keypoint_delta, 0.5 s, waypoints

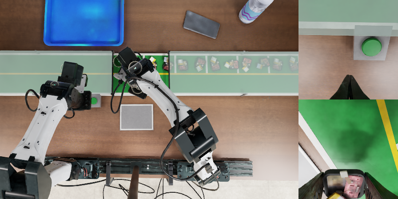R -7 930 163, 1 100 -1, 45 1 89, 42. L -233 907 97, 0 100 -3, 100 0 0, 0. Camera 998, 2 99 12, 100 -2 0

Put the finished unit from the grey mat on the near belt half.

R506518520522500504483500495 L500500500
